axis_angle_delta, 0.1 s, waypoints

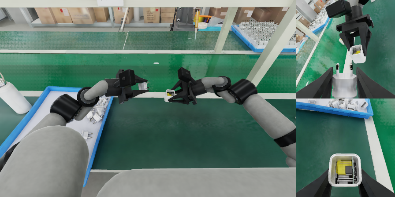R 480 -33 115, 10 85 -51, 99 -3 13, 35. L 450 71 199, 35 -90 -27, -81 -14 -58, 33. Base. Camera 64 59 539, 69 0 -72, -1 -100 -1

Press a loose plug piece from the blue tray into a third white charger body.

right position: -0.9 -0.2 0.0; rotation: 0.26 0.05 0.96 0.8; gripper: 0.0
left position: 0.2 -2.4 -0.3; rotation: -0.62 0.73 -0.29 11.3; gripper: 0.0
base: 0.0 0.0 -0.1
